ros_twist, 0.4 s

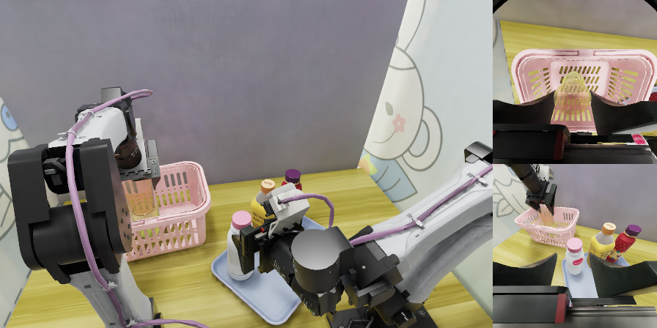R 128 17 201, 93 37 -5, 37 -93 -1, 70. L 345 256 159, 49 5 -87, 10 -99 0, 70. Camera -237 92 635, 79 -14 -60, -18 -98 0

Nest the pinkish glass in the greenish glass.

right_twist: {linear: {x: 0.028, y: 0.011, z: -0.013}, angular: {x: -0.01, y: 0.00, z: 0.00}}
right_gripper: {position: 0.069}
left_twist: {linear: {x: -0.004, y: 0.002, z: -0.018}, angular: {x: 0.01, y: -0.11, z: 0.00}}
left_gripper: {position: 0.030}
